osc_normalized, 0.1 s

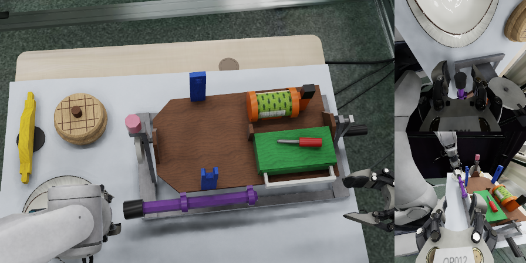R 299 -205 247, 13 99 -9, 99 -13 0, 55. L 335 230 105, 26 1 -97, 97 4 26, 51. Camera 129 62 1014, 37 -3 -93, -7 -100 0

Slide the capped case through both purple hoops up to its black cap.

[0.000, 0.000, 0.000, 0.000, 0.000, 0.000, 0.12, -0.002, -0.003, 0.000, 0.000, 0.000, 0.000, 0.82]
